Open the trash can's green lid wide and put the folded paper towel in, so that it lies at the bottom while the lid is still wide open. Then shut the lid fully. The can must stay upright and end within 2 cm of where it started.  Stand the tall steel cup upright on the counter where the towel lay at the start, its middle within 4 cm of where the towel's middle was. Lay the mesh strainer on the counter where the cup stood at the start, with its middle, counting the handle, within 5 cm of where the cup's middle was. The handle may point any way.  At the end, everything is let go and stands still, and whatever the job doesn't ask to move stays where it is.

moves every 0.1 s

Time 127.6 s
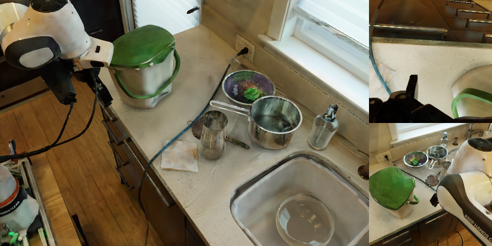C548 R437668432508598521438488578085e325602362

R495500508497497495500
R489500517493493490500
R484500524490490485500
R481500527489489482500
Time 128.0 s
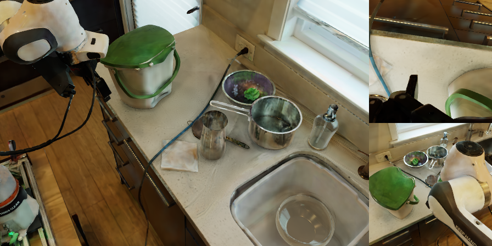C548 R435668437513598515432498573085e324603362

R480500527489490481500
R480499525490490481500
R481499524490490481500
R481499523490490481500
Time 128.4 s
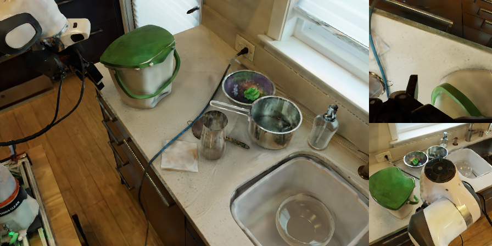C548 R429668446528596506425518564085e319605362

R481499526489489479500
R480499528489488478500
R480499531488488478500
R481499532488488478500
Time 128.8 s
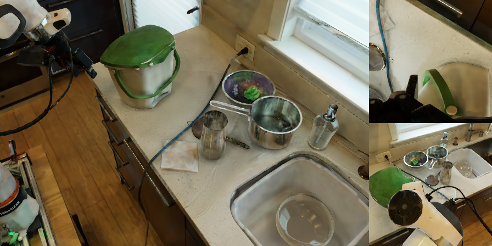C548 R423668455546589500423540550085e316607362

R483499532488488478500
R486499533489488479500
R488500533490489480500
R491501534490489481500
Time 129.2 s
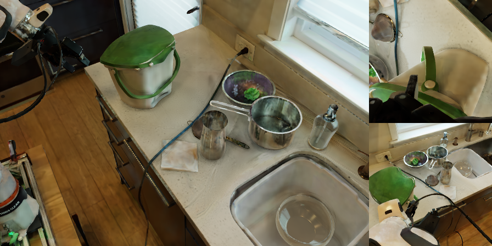C548 R417668465564577497428561534085e313608365

R495502535490490483500
R498502535490491484500
R502501537491492485500
R503500539492492486500
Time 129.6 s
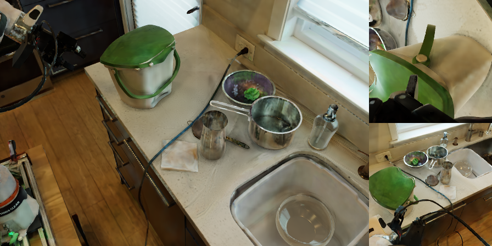C548 R414670474575566497436574520085e311608371

R504501542492492486500
R505501542493493487500
R505501539494494489500
R505499529496496493500
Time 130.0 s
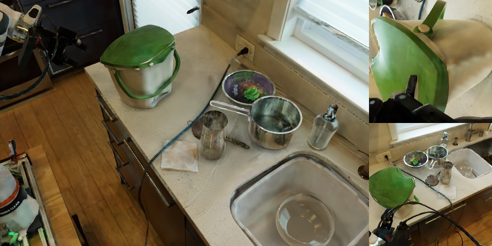C548 R415672484583556498445583508085e310607380

R504498526497497494500
R504498524498497494500
R503498523498497494500
R503499521498497494500
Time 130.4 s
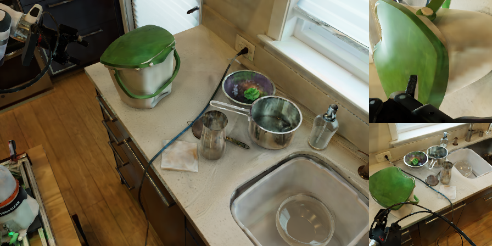C548 R415672489586551499449586503085e311607385

R503498519499497495500
R503498518499497495500
R503497517499498496500
R503498517499498496500
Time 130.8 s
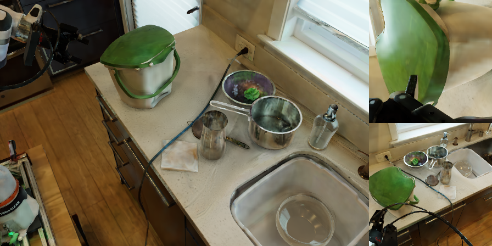C548 R415673492588548500452588500085e311607388

R503497515500498497500
R503497512
R503497510
R502497508
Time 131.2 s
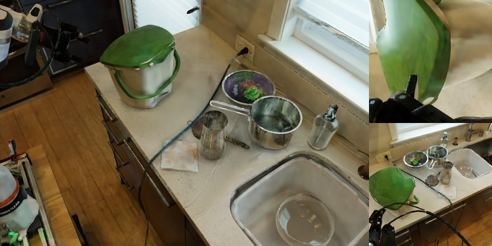C548 R415673494588547501453588498085e311607389

R502497508
R502497507
R502498505
R501499502
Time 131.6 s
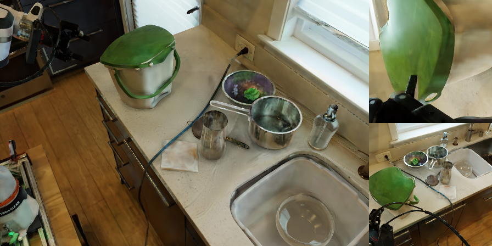C548 R416672495589546501454589499085e311607390

hold
hold
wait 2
R510500506499504492494
R521499512499509485494
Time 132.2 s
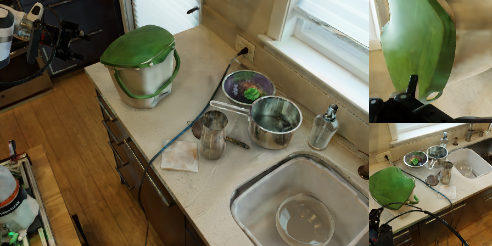C548 R417672497590543501457590500081e311608393

R531499517498513480489
R536496518498515477494
R536493514498513479493
R534491509498511482500
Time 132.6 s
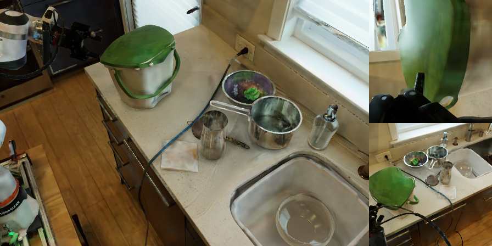C548 R427674502596528490472596502071e310613411

R531490502499508486500
R529491497499506490500
R521485496499504493500
R513481497499502495500
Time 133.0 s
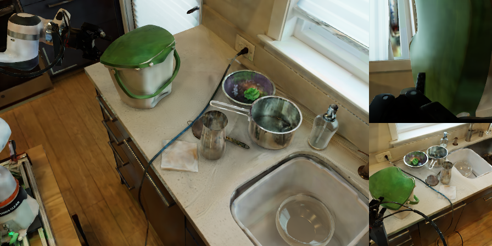C548 R436674502597520484480598503071e310617419

R505469501500501497500
R501458501
R502443499
R503433495
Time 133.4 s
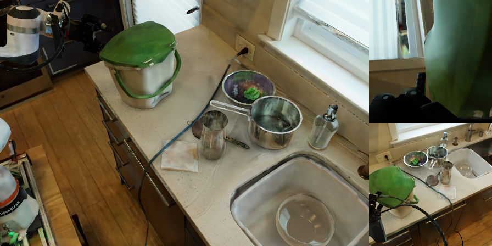C548 R437664504597519485482598505071e311616418

R512429487502501505500
R521429481506501512500
R528439475510501519500
R532451474513500525500
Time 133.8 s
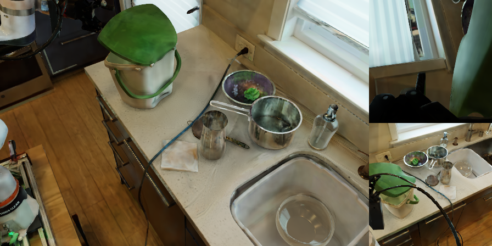C548 R443641499596525486477596513071e314610410

R533465476514499528495
R532473478515498528495
R530478479515498528493
R528479480515497527500
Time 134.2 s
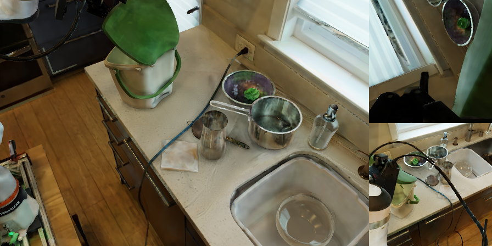C548 R454630491587549491456585529064e325601401

R528481480515497527495
R529484479515496526500
R520491486510496520500
R520494485510496520500
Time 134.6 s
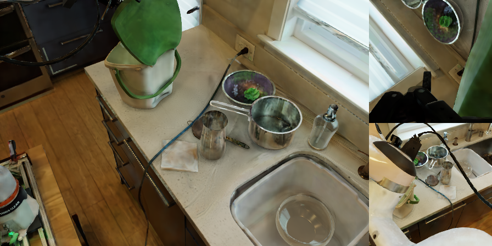C548 R464623483576565501440569541060e334597395

R520497485511496521500
R514499487509496518500
R519499483509496519493
R521500482510496521493
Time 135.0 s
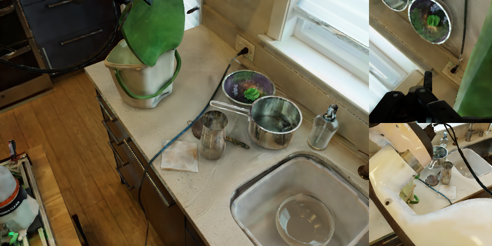C548 R472621477565575510431554548055e341595393

R515502486508496518495
R520503485509496519500
R519506486510496519500
R517507488510495518500
